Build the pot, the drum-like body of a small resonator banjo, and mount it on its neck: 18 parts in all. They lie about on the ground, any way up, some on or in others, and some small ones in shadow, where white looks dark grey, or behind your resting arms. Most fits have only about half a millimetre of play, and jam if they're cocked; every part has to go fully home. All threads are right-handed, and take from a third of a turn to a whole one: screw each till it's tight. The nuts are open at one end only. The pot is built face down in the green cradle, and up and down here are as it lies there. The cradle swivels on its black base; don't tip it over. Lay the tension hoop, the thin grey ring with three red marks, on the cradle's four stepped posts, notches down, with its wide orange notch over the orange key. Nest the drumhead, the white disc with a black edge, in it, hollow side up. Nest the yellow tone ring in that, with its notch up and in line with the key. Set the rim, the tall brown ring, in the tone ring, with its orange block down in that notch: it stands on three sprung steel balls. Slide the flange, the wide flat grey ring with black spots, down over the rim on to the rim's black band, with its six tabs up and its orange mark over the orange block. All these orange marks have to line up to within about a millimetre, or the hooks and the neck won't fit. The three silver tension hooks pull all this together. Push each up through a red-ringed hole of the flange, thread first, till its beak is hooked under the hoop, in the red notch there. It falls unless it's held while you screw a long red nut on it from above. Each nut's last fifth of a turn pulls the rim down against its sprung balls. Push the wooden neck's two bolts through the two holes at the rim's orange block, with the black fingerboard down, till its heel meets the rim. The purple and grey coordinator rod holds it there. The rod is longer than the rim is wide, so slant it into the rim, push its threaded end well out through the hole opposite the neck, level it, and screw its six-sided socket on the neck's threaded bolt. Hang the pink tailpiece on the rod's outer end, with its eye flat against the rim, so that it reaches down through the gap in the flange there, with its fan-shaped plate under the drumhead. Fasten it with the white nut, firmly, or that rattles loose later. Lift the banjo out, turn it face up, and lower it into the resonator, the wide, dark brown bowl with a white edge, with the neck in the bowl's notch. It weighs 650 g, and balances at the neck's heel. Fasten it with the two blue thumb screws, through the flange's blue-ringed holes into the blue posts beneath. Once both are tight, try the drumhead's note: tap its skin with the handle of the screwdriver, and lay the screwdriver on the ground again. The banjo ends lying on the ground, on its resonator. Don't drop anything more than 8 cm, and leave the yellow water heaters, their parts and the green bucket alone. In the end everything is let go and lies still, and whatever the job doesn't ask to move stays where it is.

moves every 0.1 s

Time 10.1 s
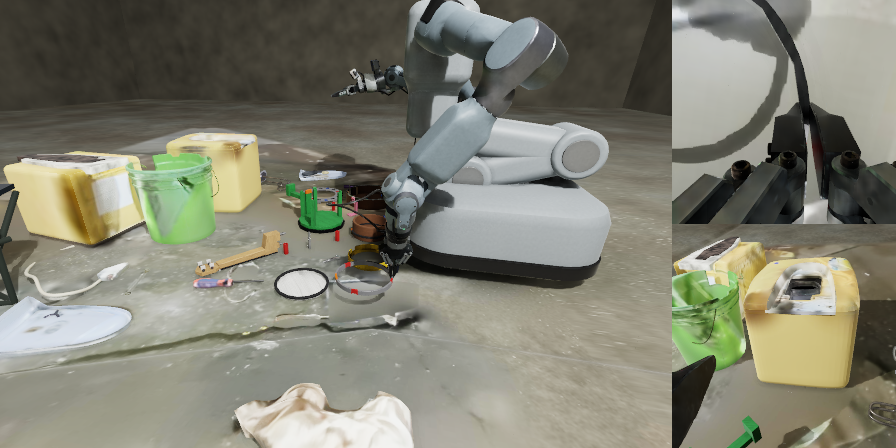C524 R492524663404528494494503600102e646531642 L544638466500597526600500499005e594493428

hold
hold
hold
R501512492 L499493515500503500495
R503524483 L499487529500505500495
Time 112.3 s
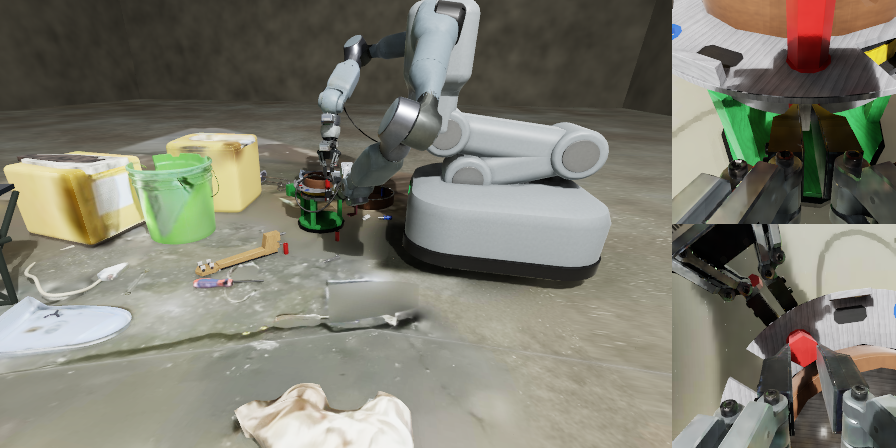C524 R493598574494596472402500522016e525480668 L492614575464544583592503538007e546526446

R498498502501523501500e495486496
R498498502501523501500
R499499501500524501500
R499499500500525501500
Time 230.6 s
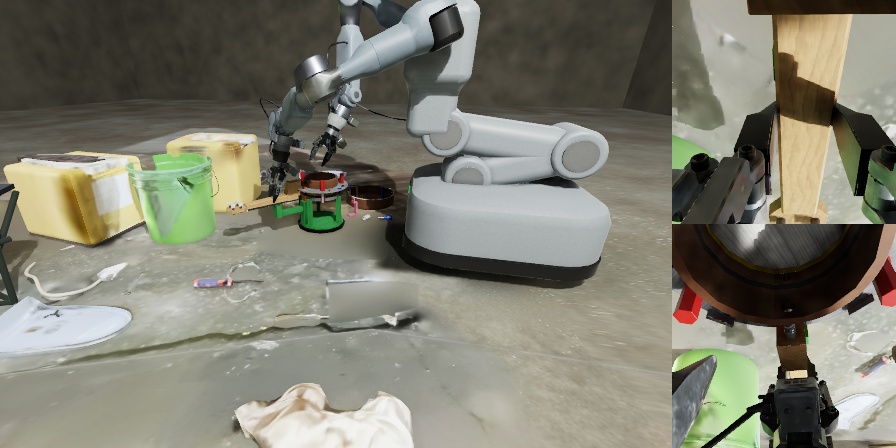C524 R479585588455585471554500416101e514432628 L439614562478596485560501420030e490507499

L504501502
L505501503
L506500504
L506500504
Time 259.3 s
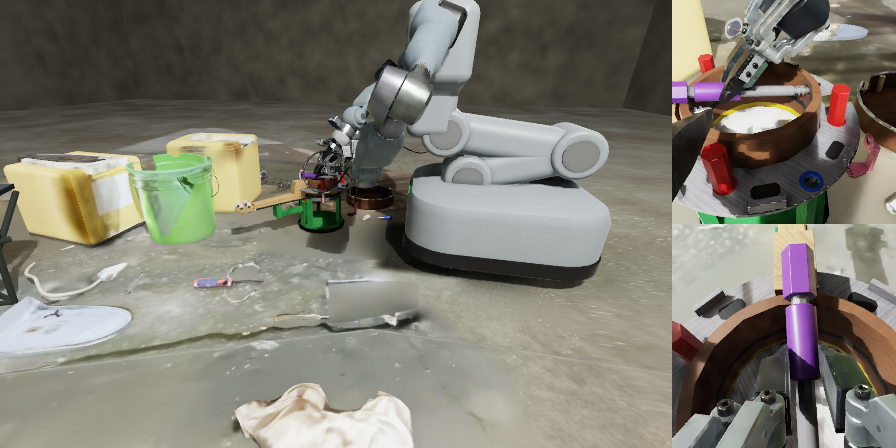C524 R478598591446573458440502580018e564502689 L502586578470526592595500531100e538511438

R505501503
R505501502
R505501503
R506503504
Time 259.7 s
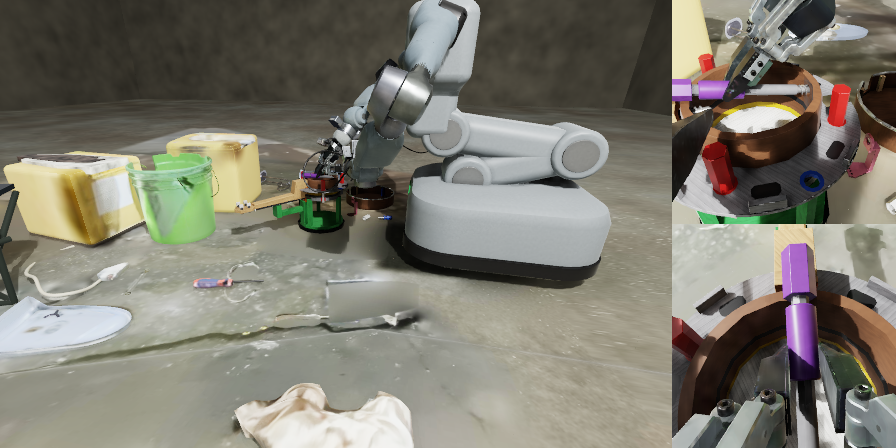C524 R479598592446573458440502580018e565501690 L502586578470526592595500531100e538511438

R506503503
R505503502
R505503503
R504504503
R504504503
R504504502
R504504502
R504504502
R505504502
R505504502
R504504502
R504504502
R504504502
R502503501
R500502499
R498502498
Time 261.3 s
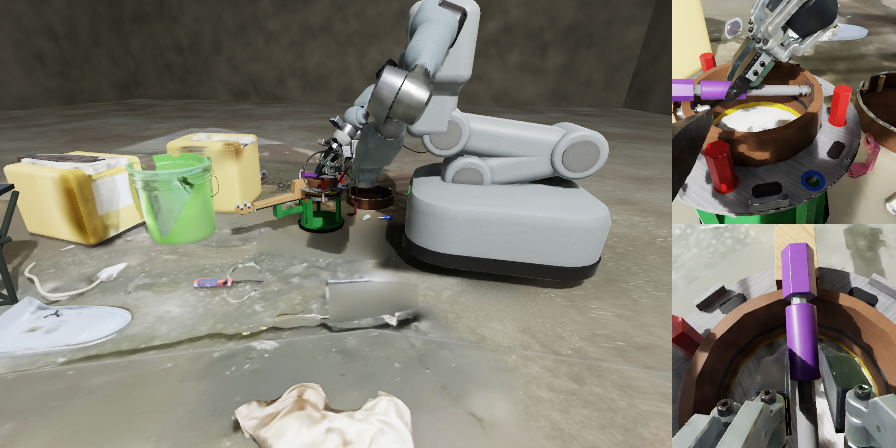C524 R479598592446573458440502580018e566501690 L502586578470526592595500531100e538511438

R495500497
R495498498
R496498498
R497498499
R497498499
R497498499
R497498499
R497498499
R497498499
R498498500
R498498500
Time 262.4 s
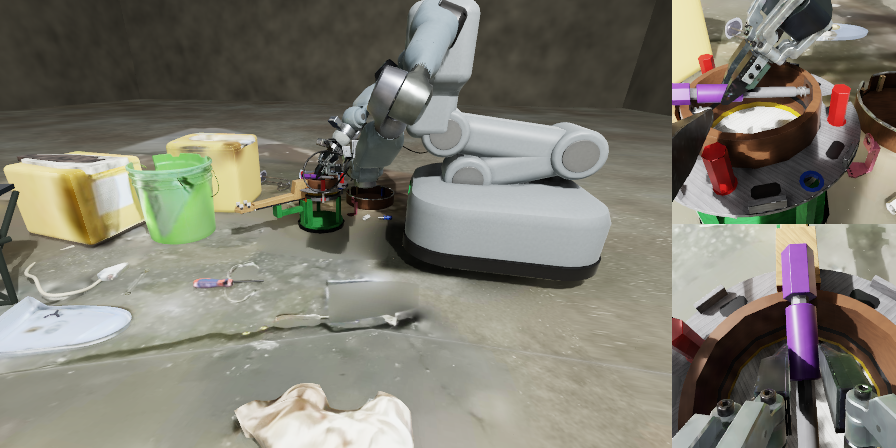C524 R479599591447573458440502580018e564502689 L502586578470526592595500531100e538511438

hold
hold
hold
hold
hold
hold
hold
R501501499
R501501498
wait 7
R501501501
R503501502
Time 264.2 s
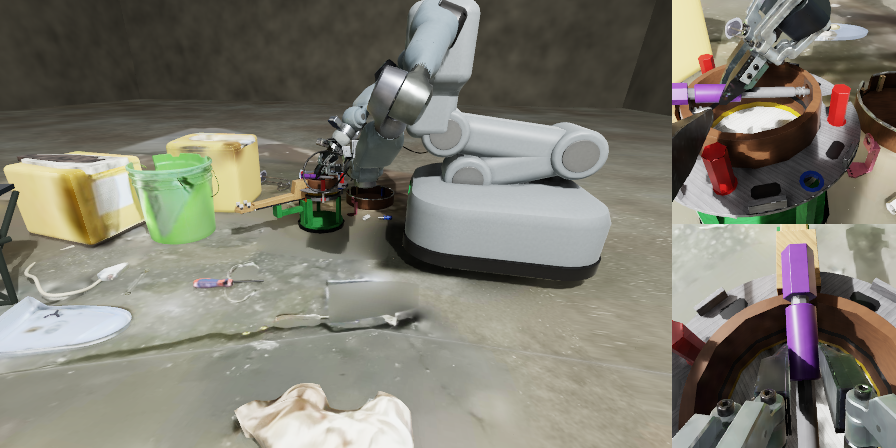C524 R479599591446573458440502580018e564502689 L502586578470526592595500531100e538511438

R504502503
R505502504
R505501503
R505501503
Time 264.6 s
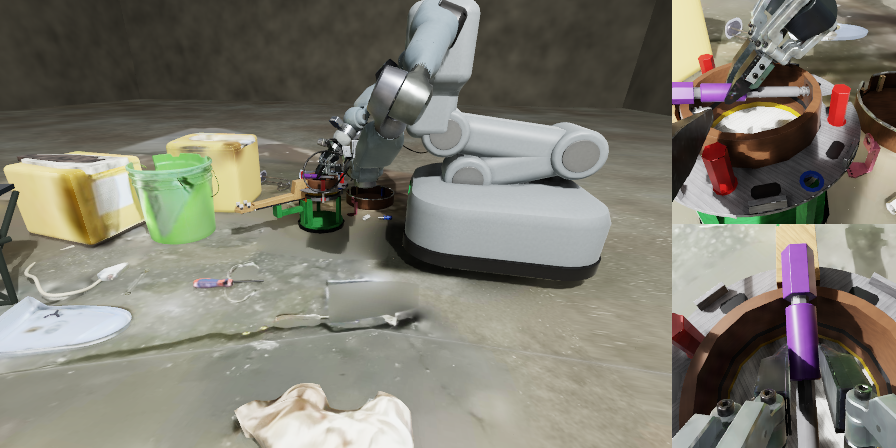C524 R479599592446573458440502580018e565501690 L502586578470526592595500531100e538511438

R504502503
R503502502
R502502502
R502502502
R502502501
R502502501
R502502501
R502502501
R502502501
R502502501
R501502501
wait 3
R502501502499499501490
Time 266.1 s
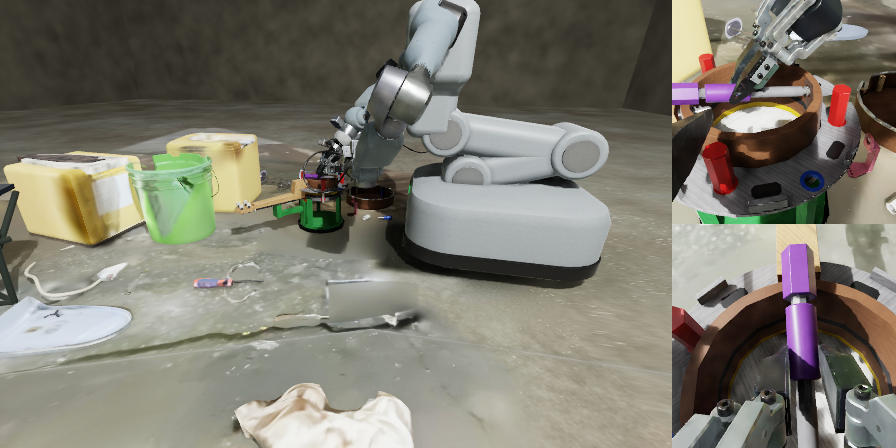C524 R480599592446573458440502580018e566501690 L502586578470526592595500531100e538511438

R504501503
R506502505
R506502505
R506502505
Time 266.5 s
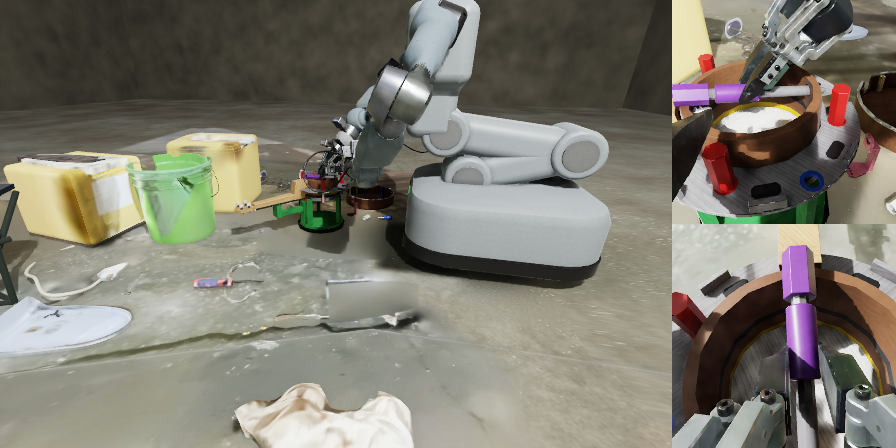C524 R482599593446572457439502579018e568500691 L502586578470526592595500531100e538511438

R505502504
R503501502
R501501502
hold
hold
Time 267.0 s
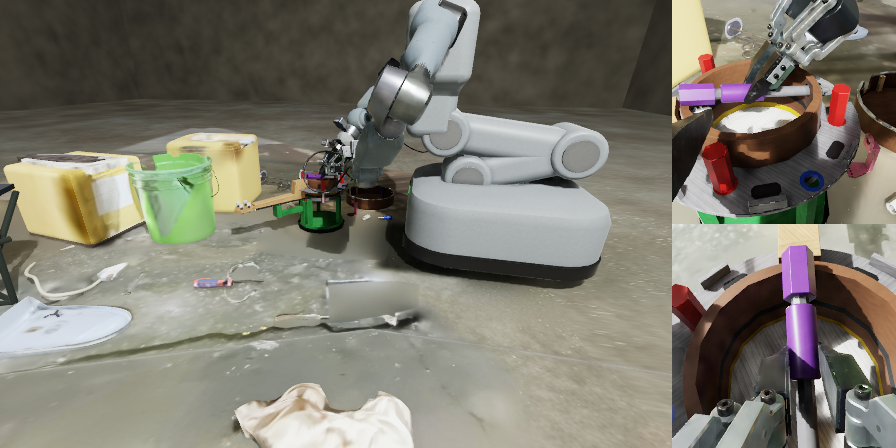C524 R483600594446572457439502579018e569500691 L502586578470526592595500531100e538511438

R504500504 L487500498500500500460
R508500507 L473500495500500500460
R510501508 L456499492496501500460
R509502507501500499490 L449500491493503499478
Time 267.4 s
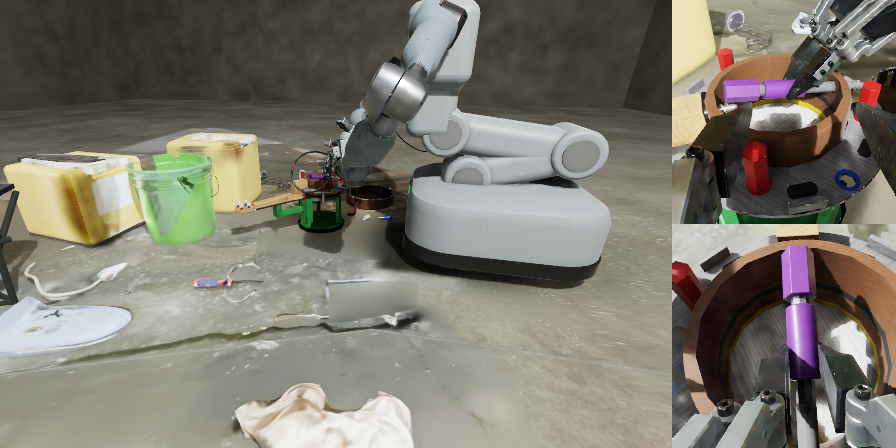C524 R487601597447573457439502579018e572499693 L493587577473530592596499529056e534509439

R508502506501500498490 L443498490488505499460
R508502506501500498490 L443500489483507498460
R506502505503500495490 L444503490481508498460
R504503503505500492490 L444509491481508498475e473501519
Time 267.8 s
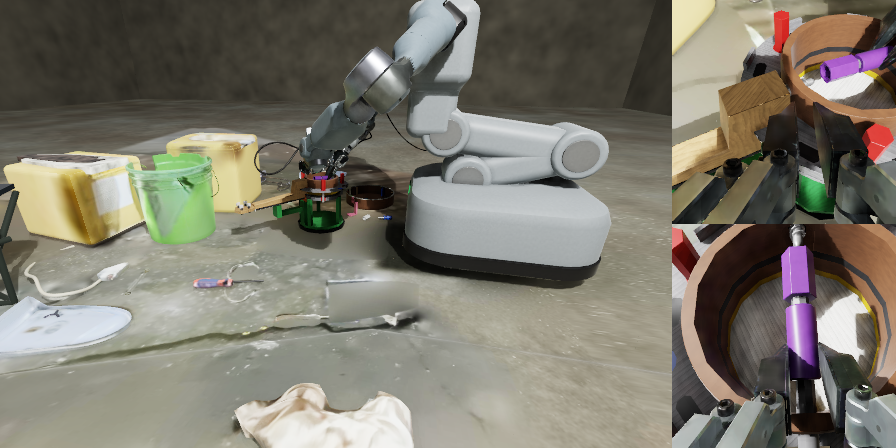C524 R491603599451578460439503579018e572497693 L473590572486553584598499517005e525506442

R498501499506500493490 L450519493485507498489e475510524
R495500497506500493490 L452527492488504499500
R495498497503500496490 L466530498493501500500
R495497497 L477526506
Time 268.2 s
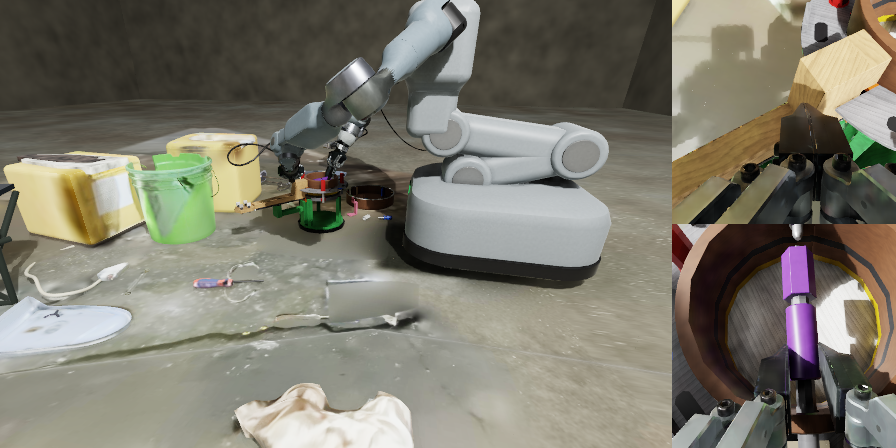C524 R490604599458584465440503580018e568498692 L458599572491563577599500512000e517510452

R497497498 L491521510
R497497498 L496516510
R497497498e493495500 L498509506
R497497498e493495500 L500504502
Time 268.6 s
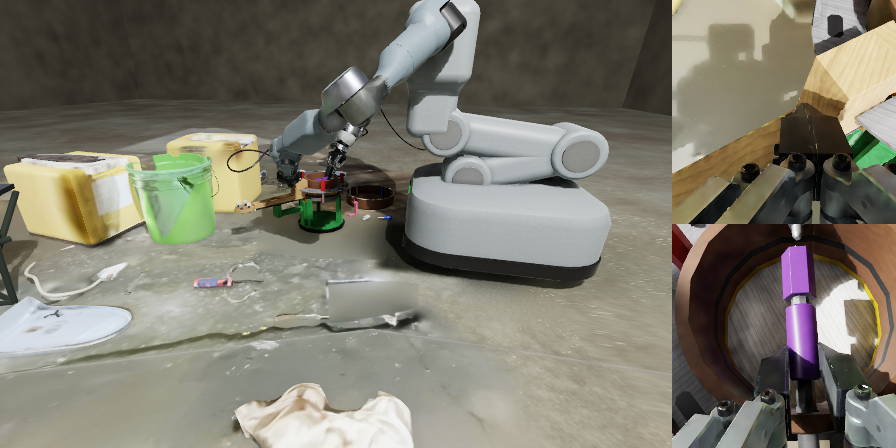C524 R490604599458584465440503580018e567497692 L456604575491564577599500512000e514514456

R497497498 L500501498
R497497498
R497497498
R497498498
R497498499
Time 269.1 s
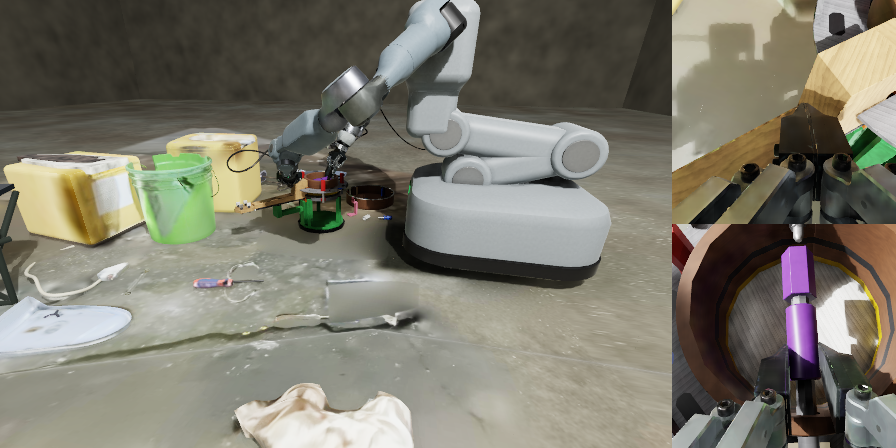C524 R490603599458584465440503580018e566497692 L456604575491564577599500512000e514514456

R498498500
R498498500
R499499500
R499499499
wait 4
L502500502
L504500504499501499500
L506500505
L504498505
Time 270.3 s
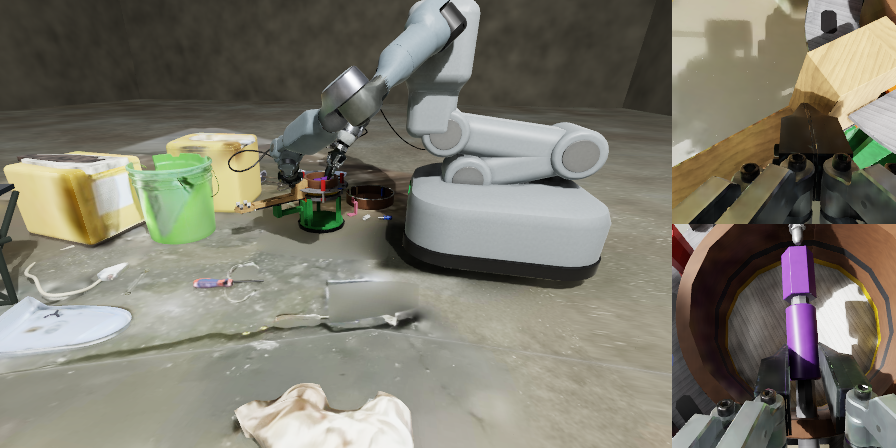C524 R490603599458584465440503580018e566497692 L458604576492565576599499511000e514514456

L504498505500500501500
L502499503
L502499501
hold
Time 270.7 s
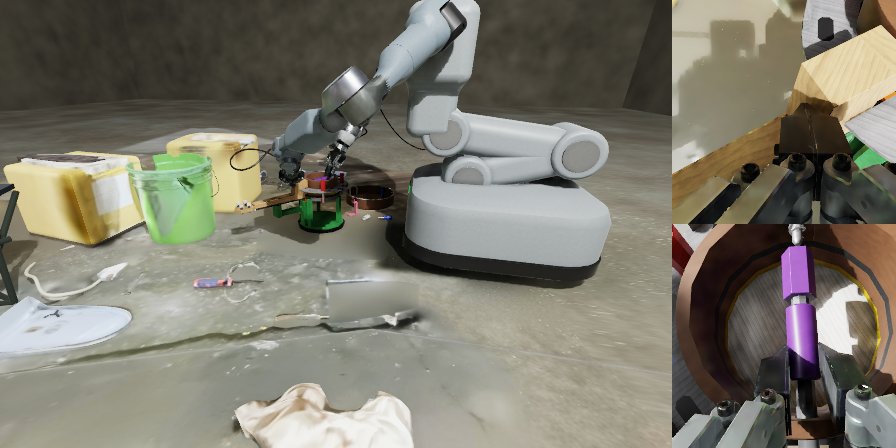C524 R490603599458584465440503580018e566497692 L458604577491565576599500512000e515514456

hold
R498499499501501502490 L502500501
R497499498502502503490 L503500502
R497500497 L503500502
R497500496 L503500502
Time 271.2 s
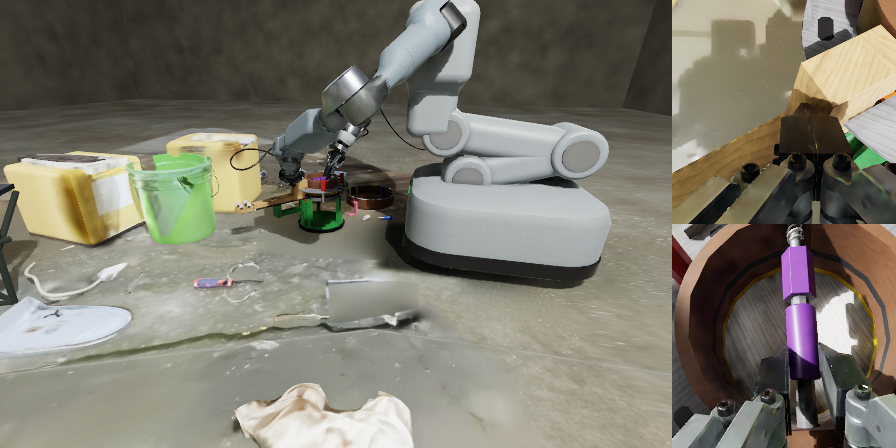C524 R488603598455583467441500581018e565498691 L458604577491565576599500512000e515514456

R498500498 L503500502
Re495497500 L503500502
Re496496500 L503500502
L503500502
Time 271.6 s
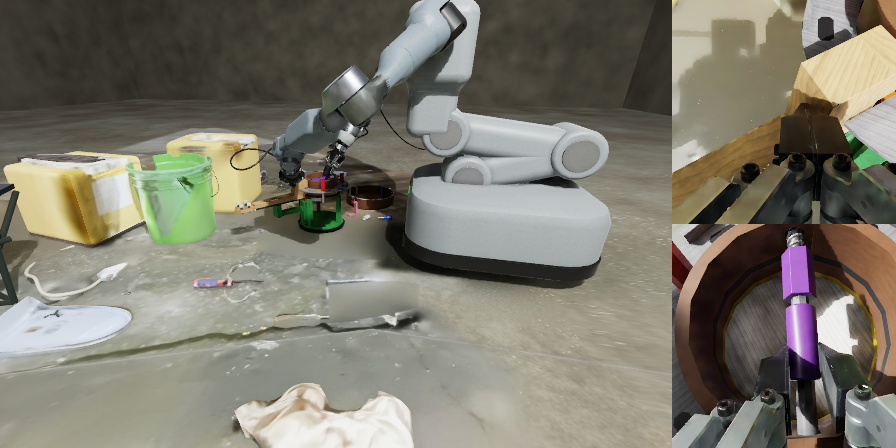C524 R488603598455583467441500581018e564497691 L458604577491565576599500512000e515514456

L502500501
L502500501
L502500501
L502500501
L502500501
L502500501
L502500501
L502500501
L502500501
R499500499 L502500501
R497500497 L502500501
R498500498 L502500501
L502500501
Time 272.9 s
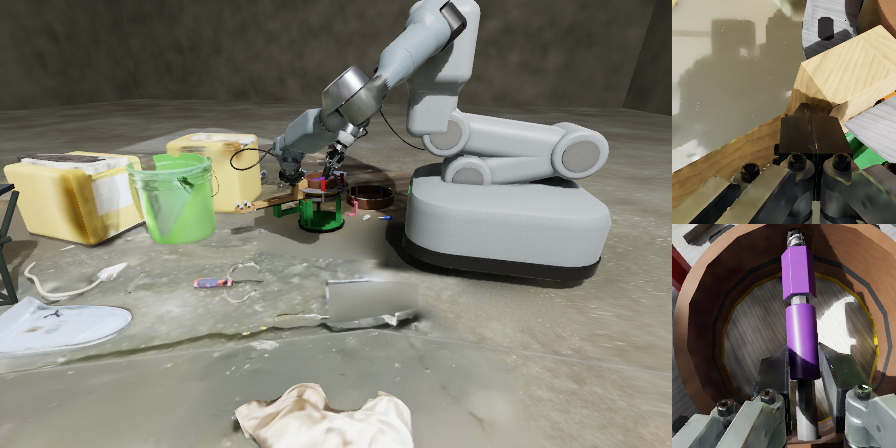C524 R487603597455583467441500581018e563498690 L458604577491565576599500512000e515514456

L502500501
L502500501
L502500501
L502500501
L502500501
L502500501
L502500501
L502500501
L502500501
L502500501
L502500501
R498500498500500500508 L502500501
R496500497 L502500501
R494500496 L502500501
R494501496 L502500501
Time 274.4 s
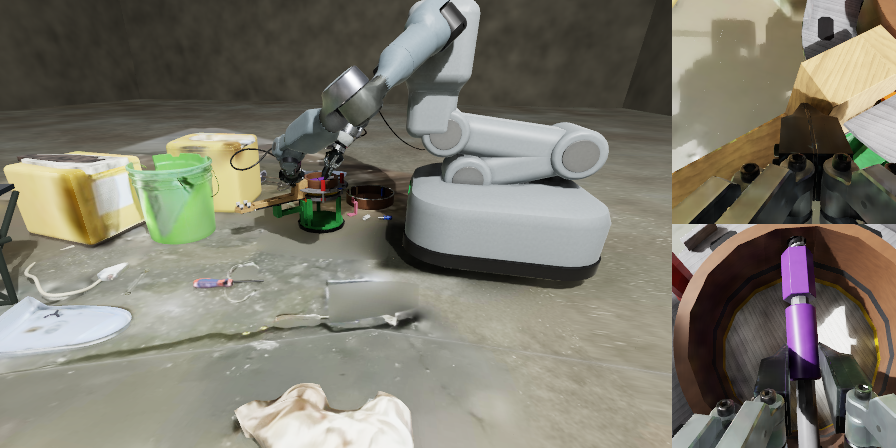C524 R486603596455583467441500581018e562498690 L458604577491565576599500512000e515514456

R496500497 L502500501
R498500499e494497499 L502500501
Re495496500 L502500501
hold
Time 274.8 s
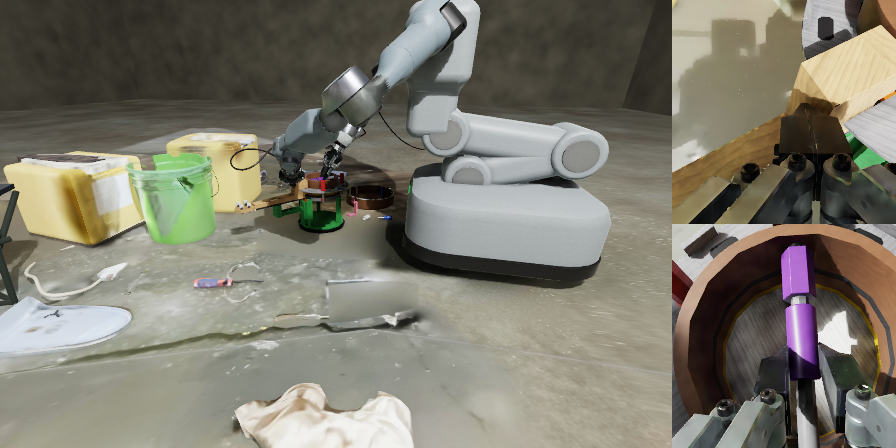C524 R486603596455583467441500581018e560497689 L458604577491565576599500512000e515514456

hold
hold
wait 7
R500500500500500500514
R500500500500500500512
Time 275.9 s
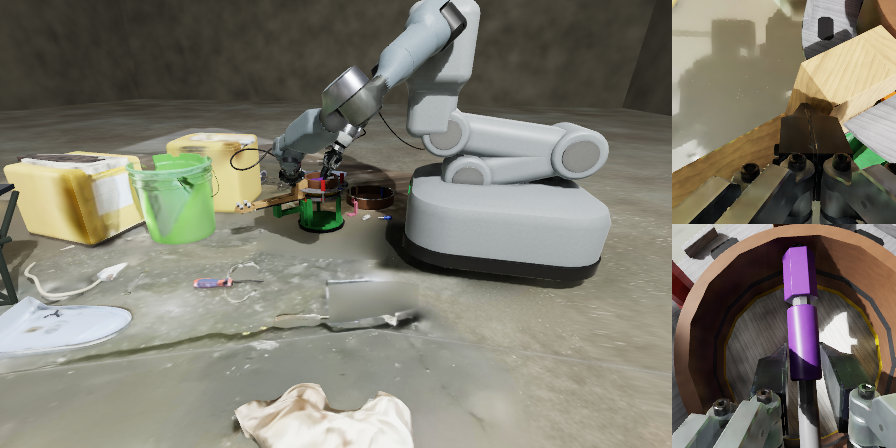C524 R485603595455583467441500581024e560497689 L458604577491565576599500512000e515514456

R500500501501500500509
hold
hold
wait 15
R504488503
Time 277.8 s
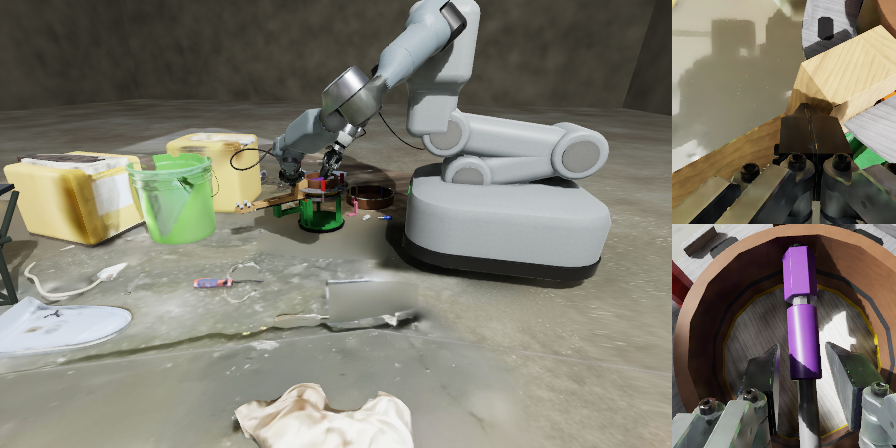C524 R486602596455583468441499581029e561497690 L458604577491565576599500512000e515514456

R508476506500500501500
R511468508505496507500
R513467507509493512500
R517472505513490516500
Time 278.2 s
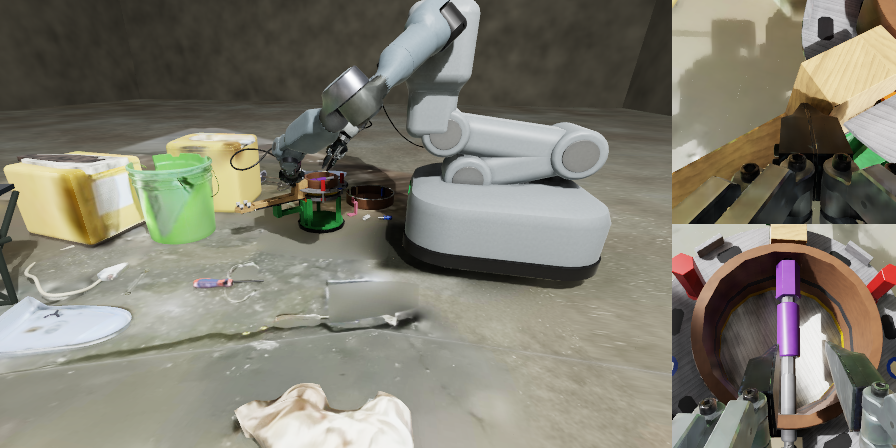C524 R489592600449581472438488578029e566492693 L458604577491565576599500512000e515514456

R518477506517488518500
R522483506518488519500
R523487506518488519500
R527495508518488518495e508499502
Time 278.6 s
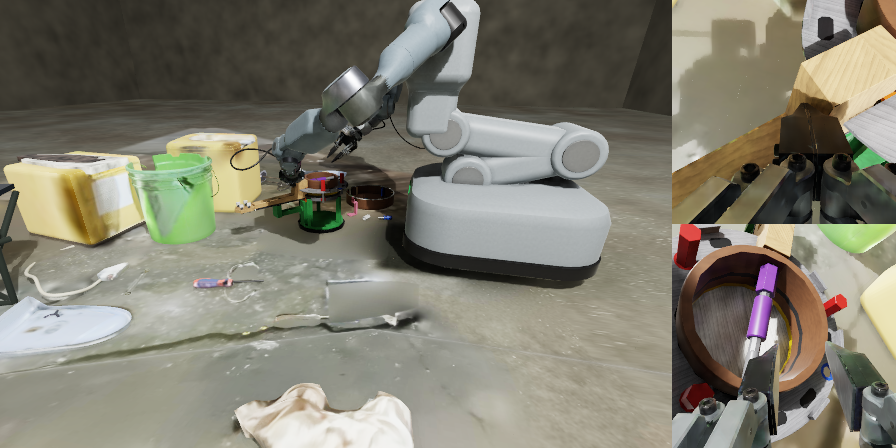C524 R494582604427566482437445555029e572491695 L458604577491565576599500512000e515514456

R527499510518487519495
R529504512519487519495
R530507515519489518500
R527509514518489517500
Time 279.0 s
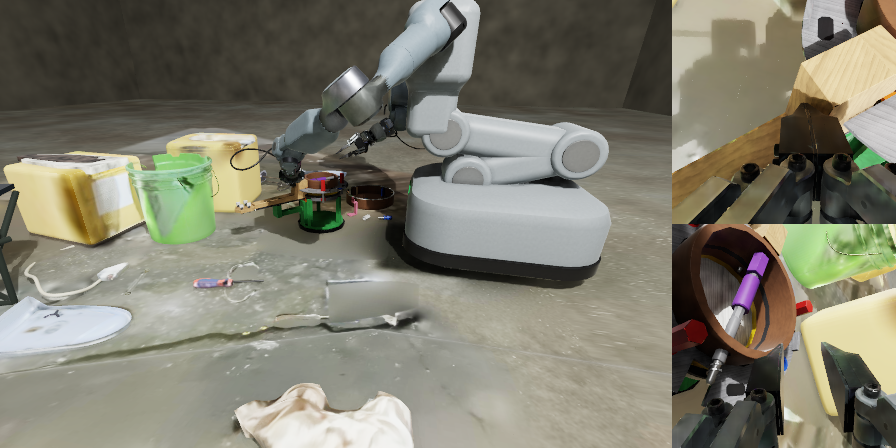C524 R503580609412545482452417527024e574493695 L458604577491565576599500512000e515514456

R524511513518489517500
R519513511517490515500
R516515508515491513500
R509514505512493512500
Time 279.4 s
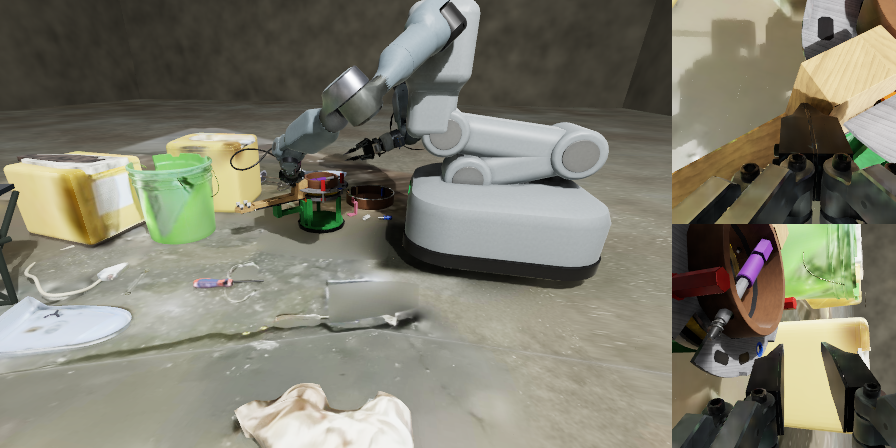C524 R509583612407528478471404502024e575498693 L458604577491565576599500512000e515514456

R506515503511493511500
R504516502512493512500e558523497
R503518505513494512500e569526495
R503524511517494516500e559530489
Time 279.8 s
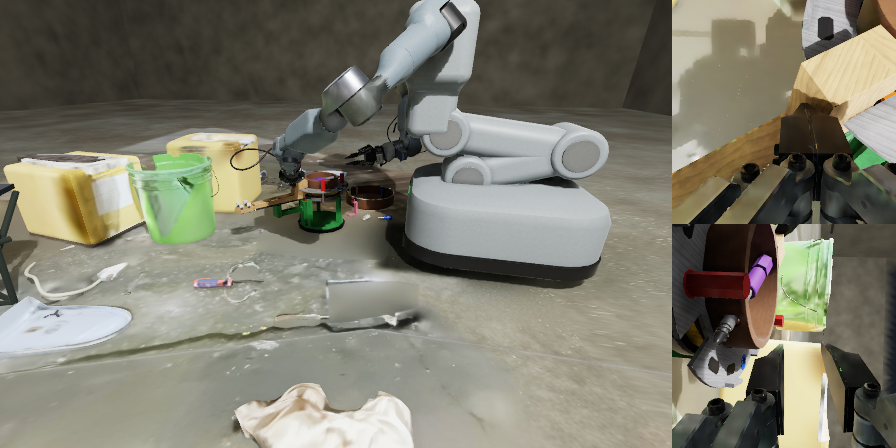C524 R510586610406514470491402485024e588507691 L458604577491565576599500512000e515514456

R503531513519493517500
R501533508519491518500
R500532506520490520500
R500530507518491519500
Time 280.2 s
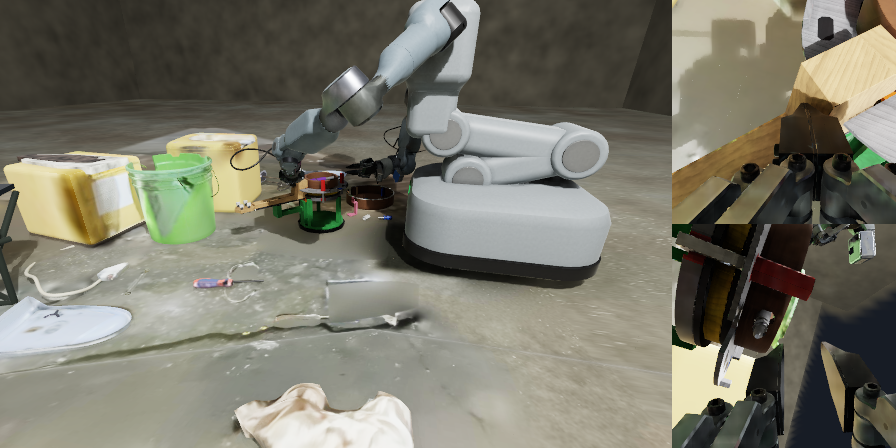C524 R511596611410495457523410462024e598520684 L458604577491565576599500512000e515514456

R501528509516493516500
R500518507510496508500
R499509507504500501500
R500503502
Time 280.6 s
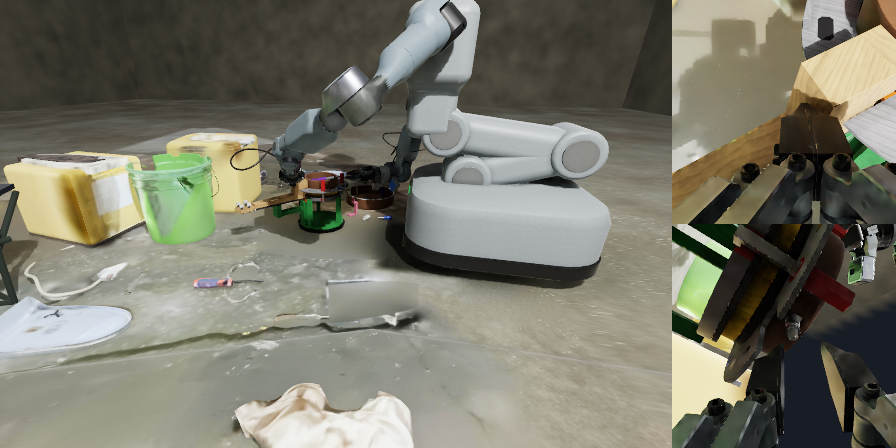C524 R511601612413491452534418454024e600526678 L458604577491565576599500512000e515514456

hold
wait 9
R492500497498500499500
R485499494496500497500
R486498495496500498500
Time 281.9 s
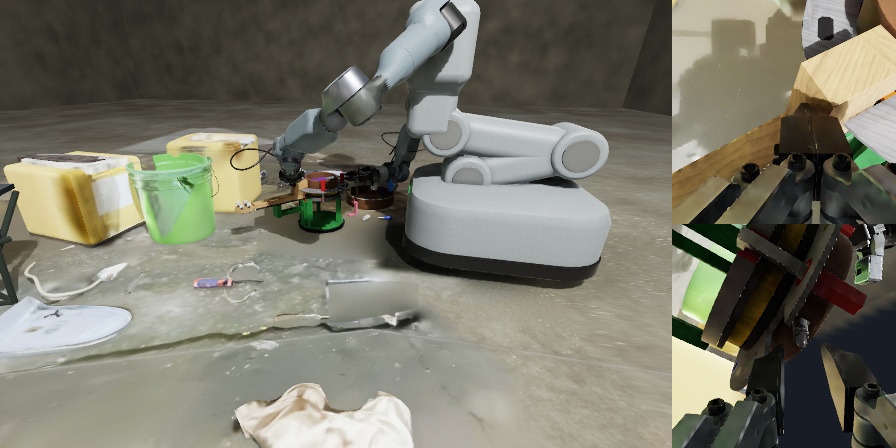C524 R508602611413492452531416456024e600527678 L458604577491565576599500512000e515514456

R489497495e508505494
R490498494e511507492
R489498497
R492498497
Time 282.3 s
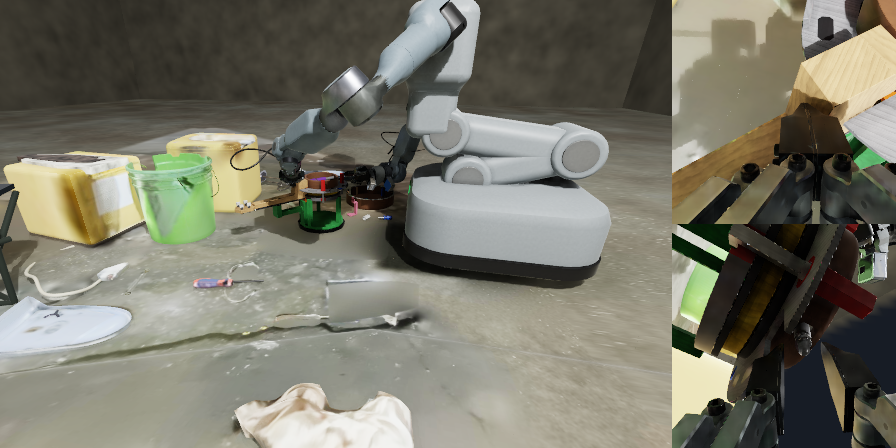C524 R504602610413492452531415457024e602529676 L458604577491565576599500512000e515514456

R493498496
R492497496e507505494
R492497495e510506493
R493498497
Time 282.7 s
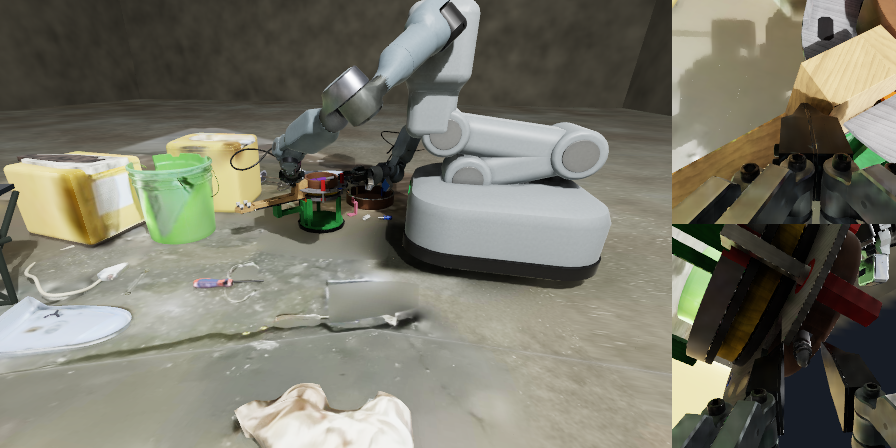C524 R502602608413492451531415457024e604530675 L458604577491565576599500512000e515514456

R495499498499501500476
R497499499499500500477
R498498500499500500485
R499498500500500500490
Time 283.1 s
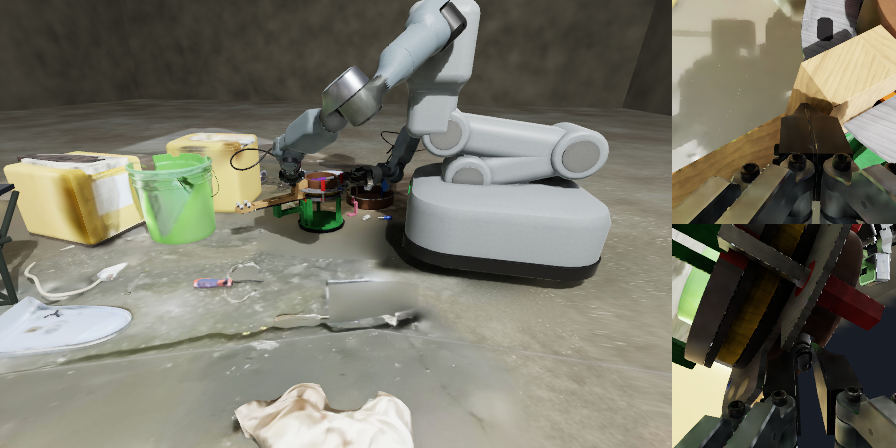C524 R501602607413492452531415458011e604530674 L458604577491565576599500512000e515514456

R499499500500500500490
R499499500500500500490
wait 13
R500499501493500495490
R500499500486500490490
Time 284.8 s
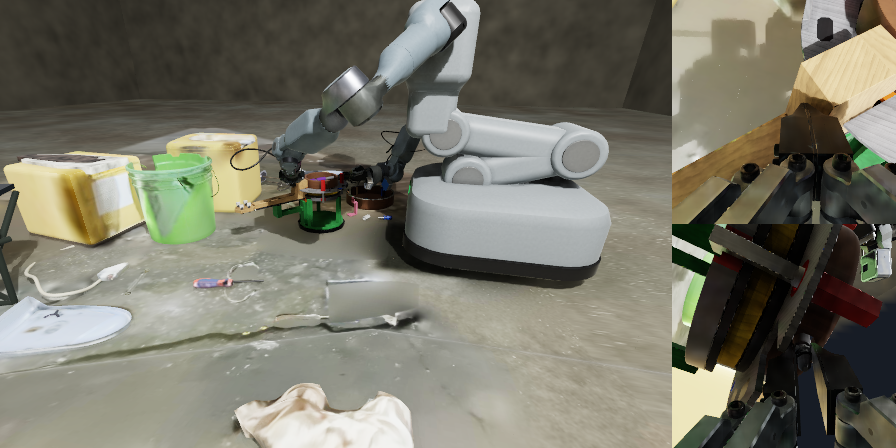C524 R501601607413493452528412461011e604530675 L458604577491565576599500512000e515514456

R500499500483500488490
R499499500482500487490
R499499500482500487490e508496502
R499498500482500487490e508496502
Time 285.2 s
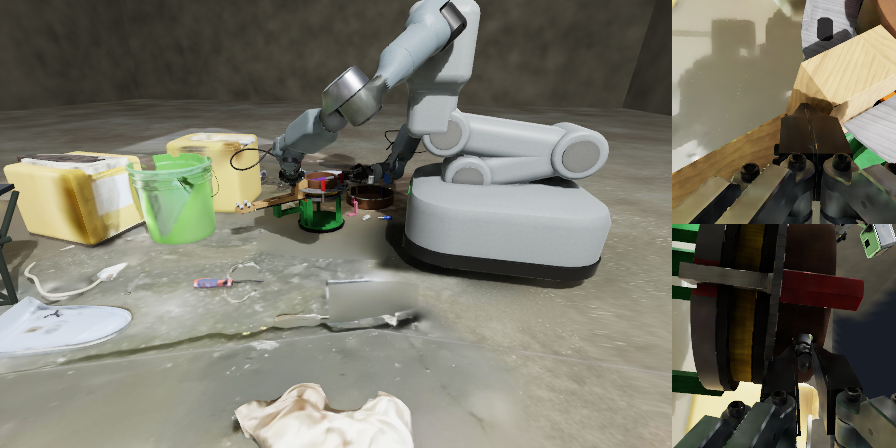C524 R500601607412499453508401488011e606528676 L458604577491565576599500512000e515514456

R499499501482500487490
R499499500482500487490
R499499500482500487490
R499499500482500487490
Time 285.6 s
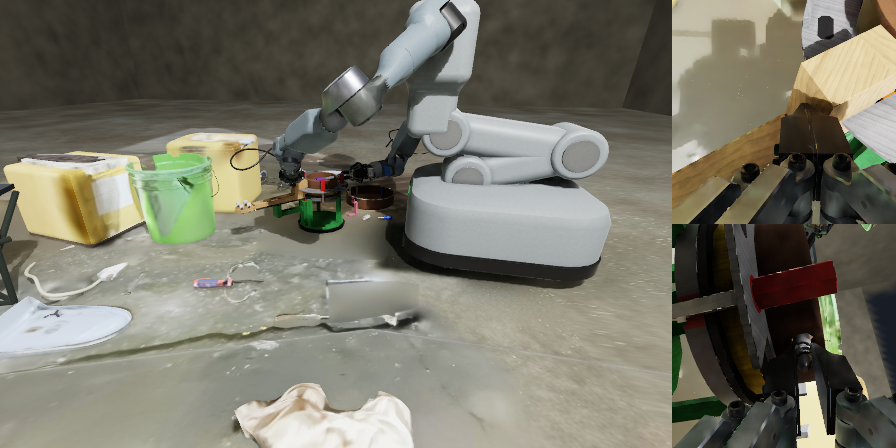C524 R500601607412504452488402515011e607525678 L458604577491565576599500512000e515514456

R498499500482500488490
R498500500482500488490
R499500501482500487490
R499499501482500487490
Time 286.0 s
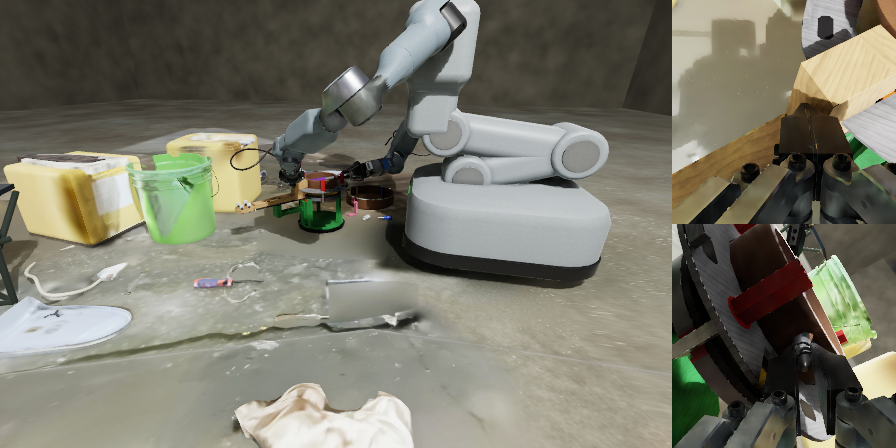C524 R500602607413508451470414540011e607523679 L458604577491565576599500512000e515514456

R499499500483500488490
R499500501483500488490
R499500501482500487490
R499500500482500487490
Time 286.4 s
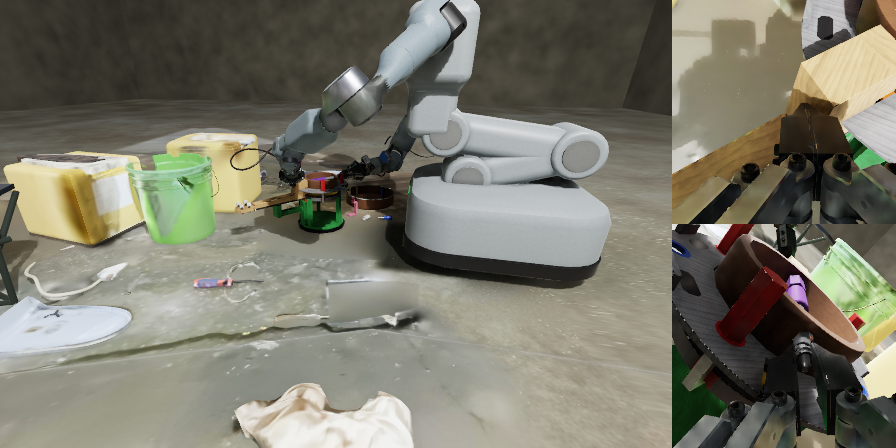C524 R500602607415511449456431558011e607522681 L458604577491565576599500512000e515514456

R499500500483500487490
R499500500483500488490
R499500500482499488490
R499501500482499487490
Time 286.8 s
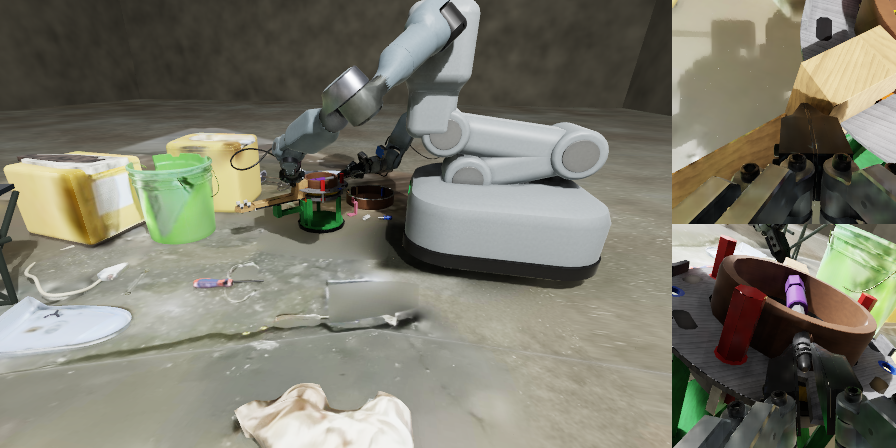C524 R500602607418513445444463574011e605520683 L458604577491565576599500512000e515514456

R500501500483500487490e500498501
R500501500483500488490e501500500
R500501500482500488490
R500501500482500487490
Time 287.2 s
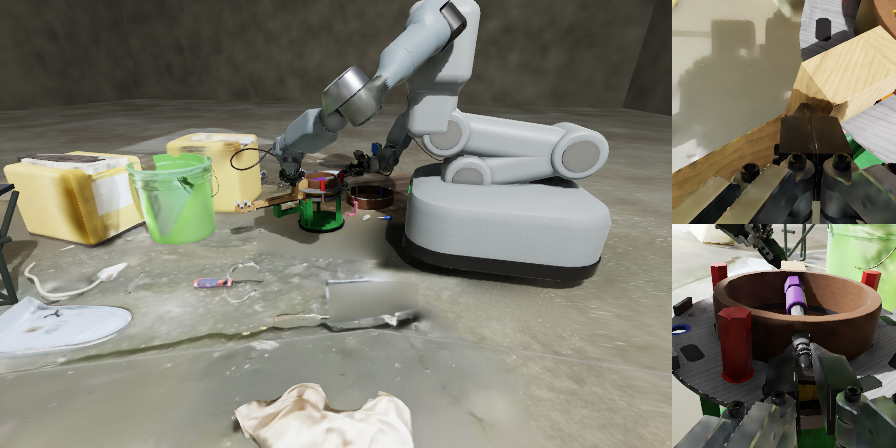C524 R500602607420514442440495580011e604519683 L458604577491565576599500512000e515514456

R501501499483499487490
R501501499483499487490e505504496
R501501499483499488490e510507493
R501501499483500489490
